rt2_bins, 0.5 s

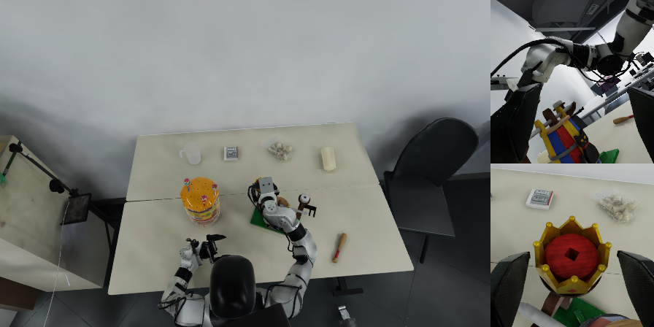R 429 -110 220, 90 9 -43, 11 -99 4, 66. L 204 36 186, -10 -85 51, -74 -27 -61, 66. Camera -106 -13 1159, 57 -3 -82, -5 -100 0

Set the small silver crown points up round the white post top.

0 86 116 153 126 111 137 47 128 128 128 128 128 128 48
